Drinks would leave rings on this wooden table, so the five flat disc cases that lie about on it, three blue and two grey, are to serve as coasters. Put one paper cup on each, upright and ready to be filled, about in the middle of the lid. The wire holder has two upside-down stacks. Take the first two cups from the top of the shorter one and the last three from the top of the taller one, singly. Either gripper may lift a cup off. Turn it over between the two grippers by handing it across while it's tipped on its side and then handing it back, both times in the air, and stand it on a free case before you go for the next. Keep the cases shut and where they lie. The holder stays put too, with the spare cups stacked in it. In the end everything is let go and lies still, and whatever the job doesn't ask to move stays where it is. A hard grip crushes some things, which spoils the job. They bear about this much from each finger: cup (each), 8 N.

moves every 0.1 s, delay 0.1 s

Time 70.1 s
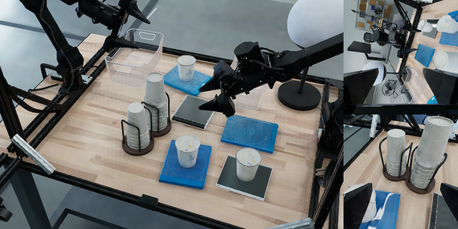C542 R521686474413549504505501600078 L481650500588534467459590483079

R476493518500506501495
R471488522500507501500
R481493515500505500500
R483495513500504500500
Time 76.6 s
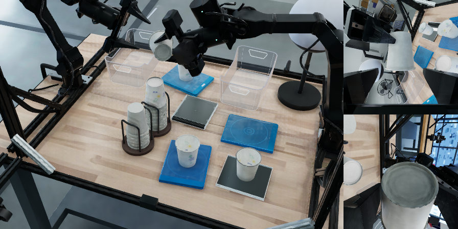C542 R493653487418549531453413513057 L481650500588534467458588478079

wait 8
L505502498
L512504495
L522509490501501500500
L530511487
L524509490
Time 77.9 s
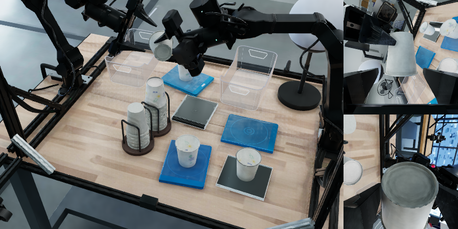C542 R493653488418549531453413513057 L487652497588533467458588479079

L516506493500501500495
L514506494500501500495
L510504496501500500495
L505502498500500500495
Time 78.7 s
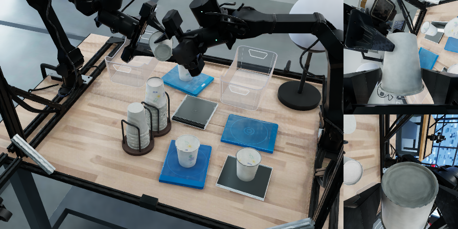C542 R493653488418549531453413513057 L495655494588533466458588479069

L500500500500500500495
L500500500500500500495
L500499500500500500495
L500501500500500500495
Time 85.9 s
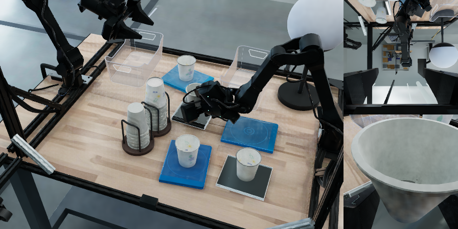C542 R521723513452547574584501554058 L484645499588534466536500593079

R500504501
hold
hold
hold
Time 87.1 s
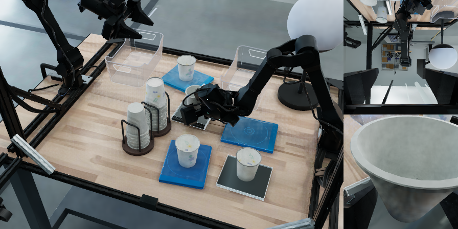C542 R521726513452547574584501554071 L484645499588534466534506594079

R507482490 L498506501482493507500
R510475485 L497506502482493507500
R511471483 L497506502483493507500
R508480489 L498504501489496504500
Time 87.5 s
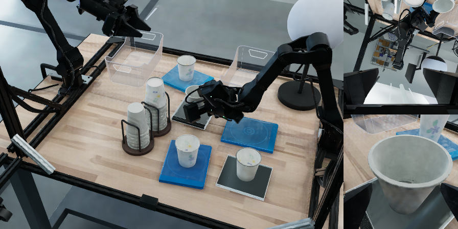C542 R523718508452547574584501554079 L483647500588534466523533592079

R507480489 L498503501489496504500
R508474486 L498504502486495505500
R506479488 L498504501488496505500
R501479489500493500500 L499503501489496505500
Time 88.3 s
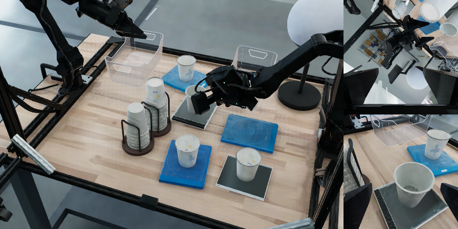C542 R525700499443547567577501564079 L481650500588534467504565576079

R486482491501488500500 L500501500468489512500
R482486493500488500500 L500499500469489511500
R475484493500485500500 L500500500462487515500
R480487494500488500500 L500500500468489512500
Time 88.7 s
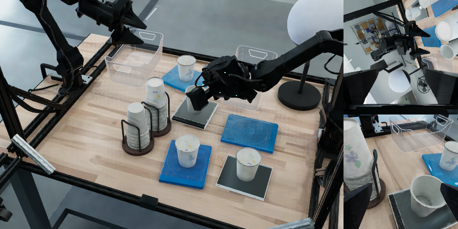C542 R518693496432547556564501577079 L481650500588534467479591536079

R480489494501489500495 L500500500469489511500
R477489495500488500495 L500500500467488513500
R478488494500488500500 L500499501468489512500
R483491496500490500500 L500499500485495506500
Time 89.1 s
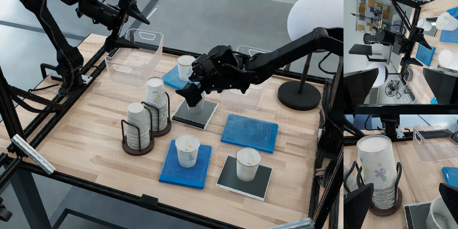C542 R509688493423547543549501587075 L481650500588534467460591487079

R485493496500491500500 L500501500497499501500
R486493496500491500500
R489495497500493500500
R492496498500495500500
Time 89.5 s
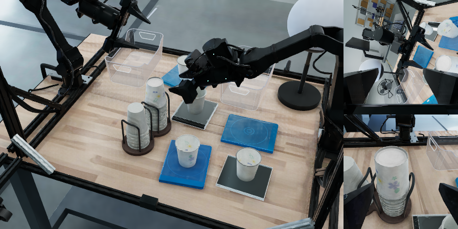C542 R503685492418547533538501592075 L481650500588534467458588479079

R494497498500496500500
R495498499500496500500
R495499499501496499500
R495498499500495500500
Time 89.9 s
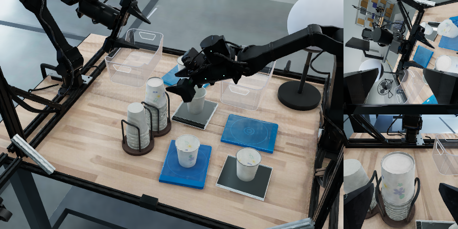C542 R500684491416547528533501594075 L481650500588534467458588479079

R496498499500495500500
R496498499500495500500
R497499499500497500500
hold
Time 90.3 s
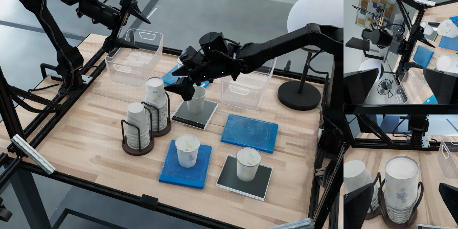C542 R499683491415547523527501596075 L481650500588534467458588479079

hold
hold
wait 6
R494502501
R489505503
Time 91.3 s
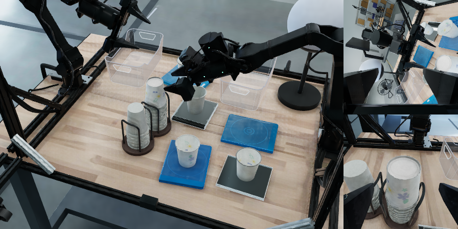C542 R498684491415547522526501597075 L481650500588534467458588479079

R480512505500500500495
R472516507500500500495
R480511505500500500495
R488506504500500500495
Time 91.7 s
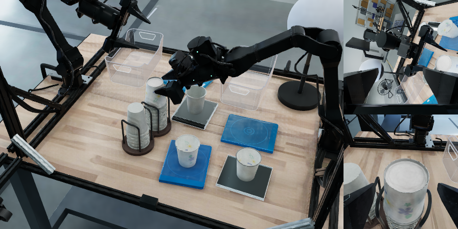C542 R490688493415547523526501596071 L481650500588534467458588479079

R489505503500499500495
R491504502500500500495
R496502501500500500495
R499501500500500500495
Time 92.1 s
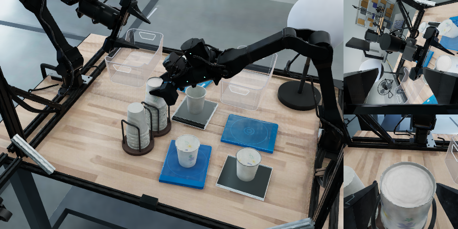C542 R487691494415547522526502597065 L481650500588534467458588479079

R500500500500500500495
R500500500500500500495
R500500500500500500495
R500500500500500500495
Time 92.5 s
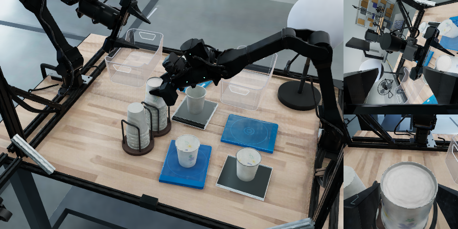C542 R487691494415547522526502597059 L481650500588534467458588479079

R500500500500500500495
R500497500500500500495
R500494500500500500495
R500489500500500500508
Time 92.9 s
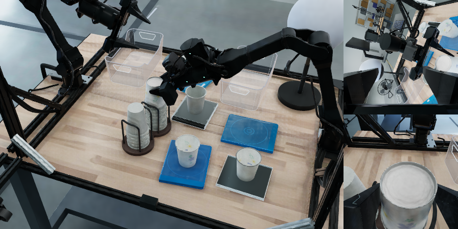C542 R487690494415548522526502597057 L481650500588534467458588479079

R500483500
R500476500
R500474500
R501466499
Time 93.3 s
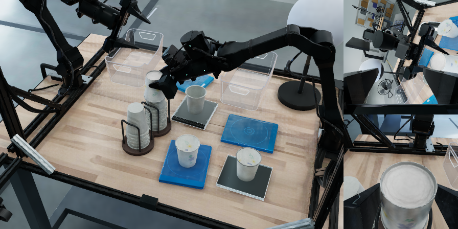C542 R486683494415547522526502597057 L481650500588534467458588479079

R502460498
R506456494
R510457491
R513460487508499498500
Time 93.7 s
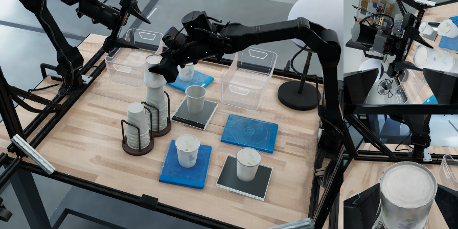C542 R487667493415547522526501597057 L481650500588534467458588479079

R515463485516498495500
R513474487520495493500
R509482492519494493500
R504493497527488491500
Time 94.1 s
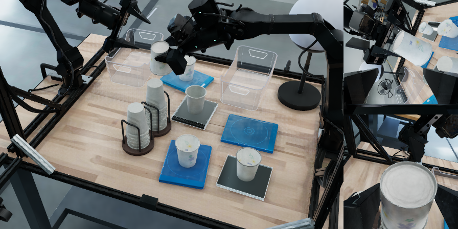C542 R492654488417548528520480596057 L481650500588534467458588479079

R501498499535483488500
R500500500539480486500
R500500501539480486500
R500501500539479485500
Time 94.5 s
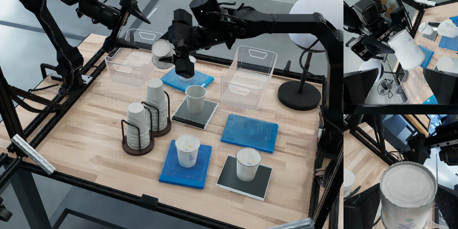C542 R493653487417548530492438578057 L481650500588534467458588479079

R501501500539479485500
R500500500539479486500
R500501499539480486500
R500500499523488492500
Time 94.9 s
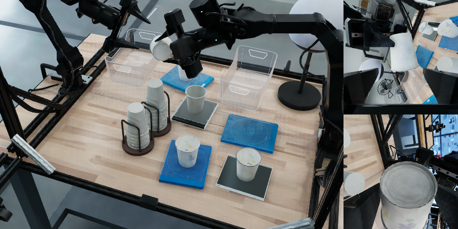C542 R493653488418548531459413528057 L481650500588534467458588479079

R500500499508496497500
hold
hold
hold
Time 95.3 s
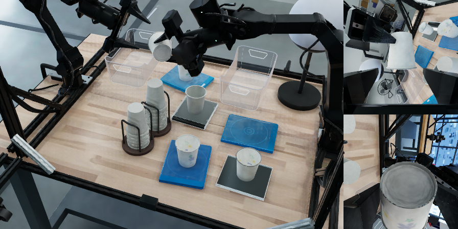C542 R493653488418548531453413513057 L481650500588534467458588479079

hold
L505502498
L511504495
L522508490
L529511486
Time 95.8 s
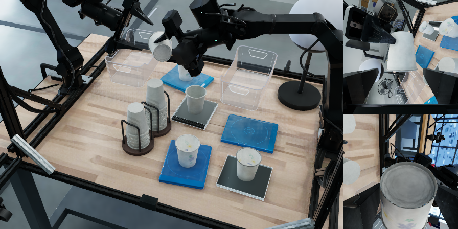C542 R493653488418548531453413513057 L484651499588534468459588479079

L523509489
L516505493501500500495
L514504494500499500495
L510502495500500500495
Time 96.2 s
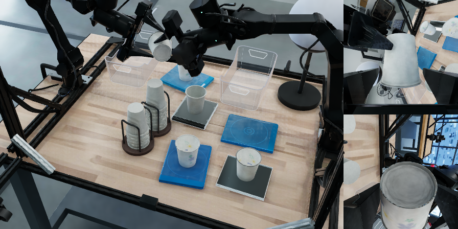C542 R493653488418548531453413513057 L493655495588534468458588479077

L504500497500500500495
L501499499500500499495
L500500500500500500495
L500500500500500500495
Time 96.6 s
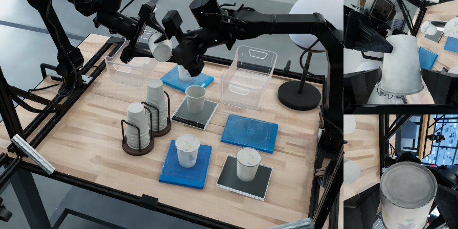C542 R493653488418548531453413513057 L495655494588534468458589479070

L500499500500500500495
L500499499500500500495
L500500500500500500495
L500500500500500500495
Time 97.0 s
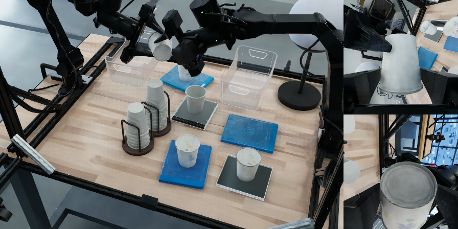C542 R493653487418548531453412513057 L495655494588534468458588479065

L500500500500500500495
R501500499500500500517 L500499500500500500495
R502499499500500500517 L500500500500500500508
R512494496500500500512
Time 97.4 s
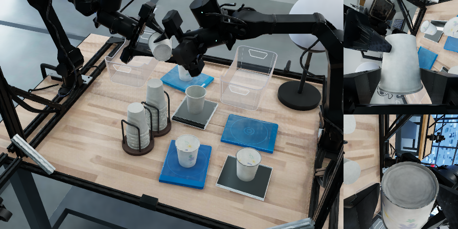C542 R493653487418548531453413513066 L495655494588534468458588479064

R522488493
R531491494493503500500
R535497497486507500500
R525500499488506501500
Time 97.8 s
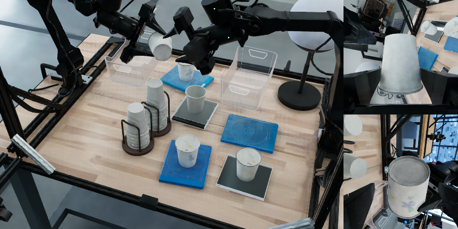C542 R502650485419550531454413519073 L495655494588534468458588479064

R515513506489505497500 L500500500518506493500
R513524513487505493500 L500501500536513487500
R510521511489504494500 L500500500530511489500
R506514506488506496500 L500500500531511488500
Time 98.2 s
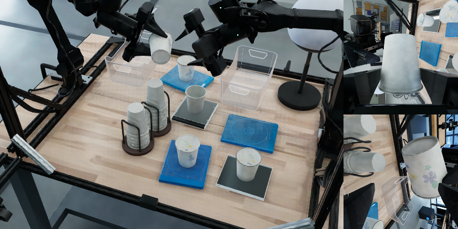C542 R509655488424559528452421538073 L495655494588534468467594510064

R504511504486509496500 L500500500540514485500
R503507504476518502500 L500501500550517482500
R501502502470524509500 L500499500549517482500
R500499501467528512500 L501499500548517482500
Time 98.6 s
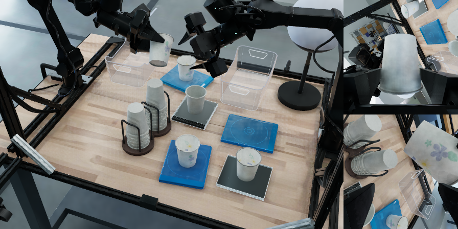C542 R511659490430566526461434564073 L495655495588534468493577563064

R500499500468528512500 L501499500548517482500
R500498501468528512500 L500500499549517482500
R500500500468527512500 L500500500549517482500
R500499500467527512500 L500499500529511489500
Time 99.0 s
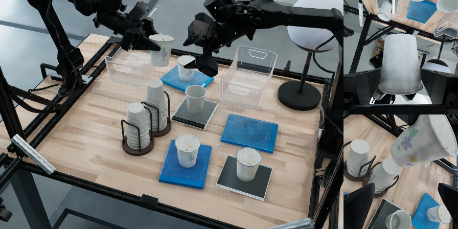C542 R511659489429565525502467594073 L495655495588535468527519594064

R501500500467528511500 L501500500510504496500
R492500503481517507500
R484503506494506502500
R475506510501500500495
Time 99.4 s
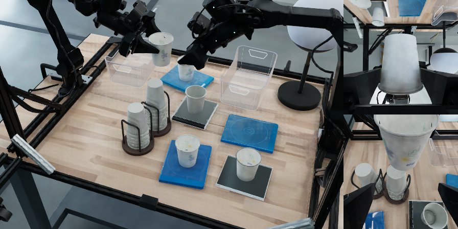C542 R509660490428565524534502594073 L495655495588534468534501594064

R469506512500500501495
R467507512500500500495
R473505509500500500495
R478503508500500500495
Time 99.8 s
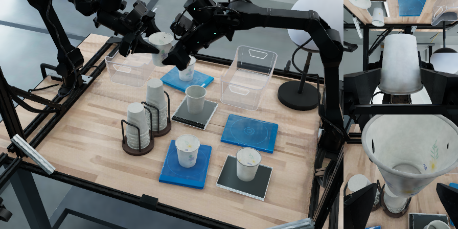C542 R497663494428565525534501594068 L495655495588534468534501594064

R487502505500500500495
R494500502500500500495
R499500501500500500495
R500499500500500501495
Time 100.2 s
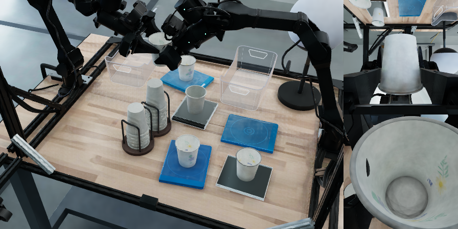C542 R492664496428565525534501594062 L495655495588534468534501594064

R501500501500500500495
R500500500500500500495
R500499500500500500495
R500499500500500500495
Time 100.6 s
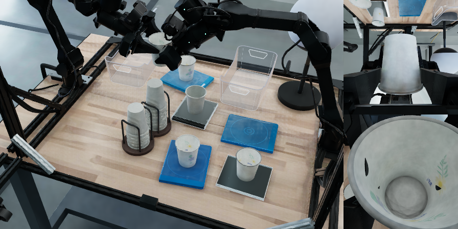C542 R492664496428565525534501594057 L495655495588534467534501594064

R500499500500500500495
R500500500500500500508
L498499500500500500516
L498498501500500500516
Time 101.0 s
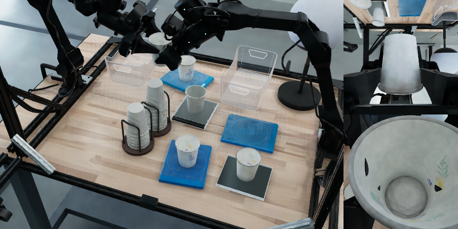C542 R492664496428565525534501594057 L495655495588534467534501594067

R502501500 L491492503500500500511
R503502500 L484486506
R515509498 L477480509
R525515496 L474477510
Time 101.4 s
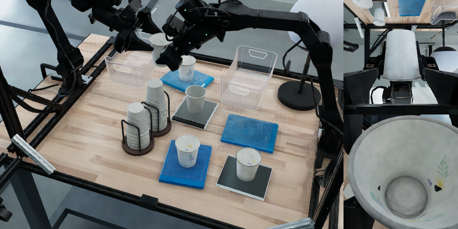C542 R494665495428565525534501594057 L491651496588535467535500594079

R531521495 L481483507
R531521496 L489491504
R531520496 L494495503
R530519496 L496496502
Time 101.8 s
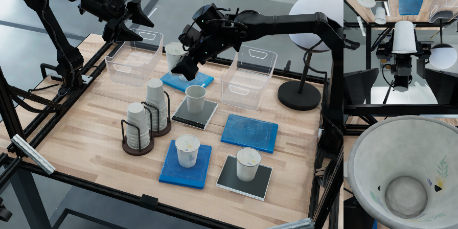C542 R506672494428565525534501594057 L484646498588535467535500594079

R531520496 L499498501
R531520496
R531520495500501500500
R531521495
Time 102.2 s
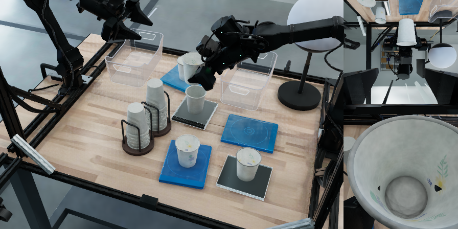C542 R518680492428565525534502594057 L483645499588534467535500594079

R530520496
R531520496
R531519495500501500500
R531520495
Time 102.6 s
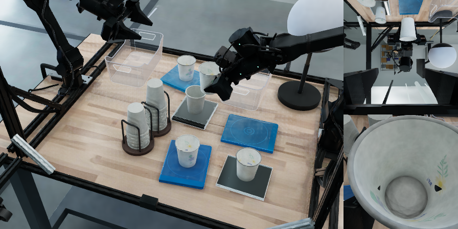C542 R531687490428565525534502594057 L483645499588534467535500594079

R531520496
R531520496
R530520496500501500500
R530520496
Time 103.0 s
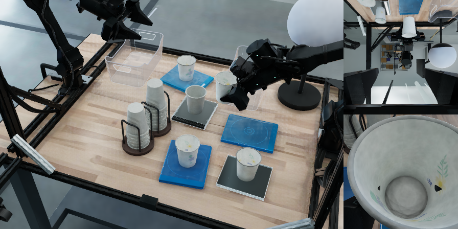C542 R543695488429565526535502594057 L483645499588534467535500594079

R531521496
R530521495500501499500
R527524495
R525527496
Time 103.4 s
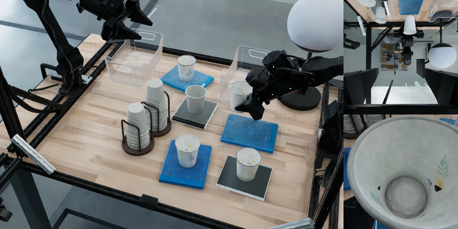C542 R555703486429565526536502593057 L483645499588534467535500594079

R524528497
R514517498
R508516499
R506518500
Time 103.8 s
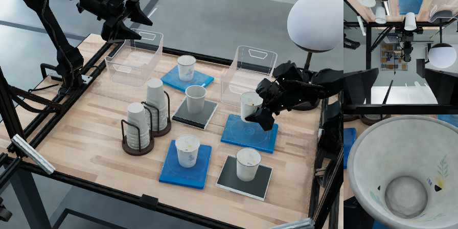C542 R563712485429565527537502593057 L483645499588534467535500594079

R507521499
R506516499
R505513499
R504511500
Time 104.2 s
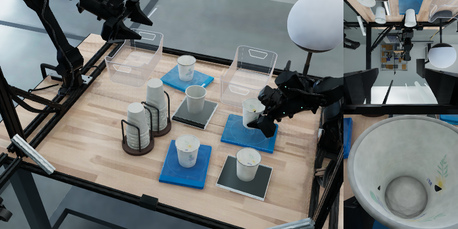C542 R565718485429565527537502593057 L483645499588534467535500594079

R502509500
R501507500
R501506500
R501506500
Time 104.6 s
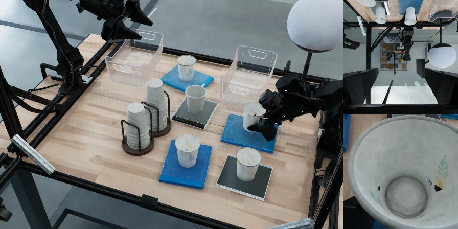C542 R566722485429565527537502593057 L483645499588534467535500594079

R500506500
R500505500
R500504500
R501503500
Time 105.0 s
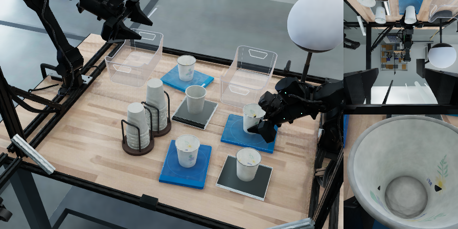C542 R566723485429565527537502593057 L483645499588534467535500594079

hold
hold
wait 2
R500504500
R500508500
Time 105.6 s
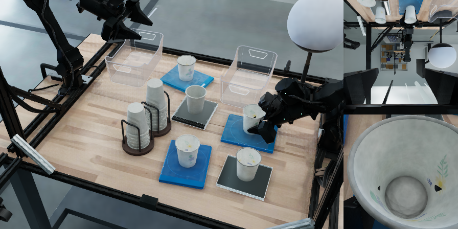C542 R566724485429565527537502593057 L483645499588534467535500594079

R501505499500501500523
R502499499501500500523
R510485496500500499516
R517472494
